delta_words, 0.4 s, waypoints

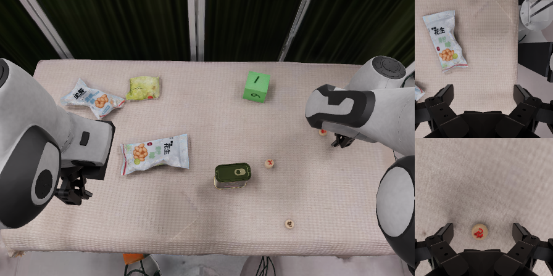R 384 822 361, 1 100 -1, 35 -1 -94, 85. L -226 573 158, 1 100 -1, -8 -1 -100, 85. Camera 839, 1 93 38, 100 -1 0

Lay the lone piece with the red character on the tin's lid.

R left 10 up 2 tipaway 0 L right 1 tipaway 0
